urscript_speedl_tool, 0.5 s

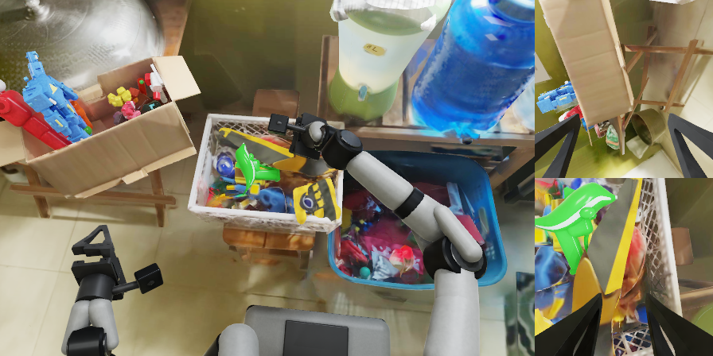R 16 851 483, -42 85 31, 24 -23 94, 44. L -357 703 179, -18 47 87, -6 87 -48, 89. Camera 1388, -6 91 41, 100 6 0

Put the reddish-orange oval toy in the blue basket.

speedl(in_tool([-0.049, 0.053, 0.051, 0.02, 0.18, 0.22]), a=5) # right
rq_move(115) # right
speedl(in_tool([0.000, 0.000, 0.000, 0.00, 0.00, 0.00]), a=5) # left
rq_move(3) # left
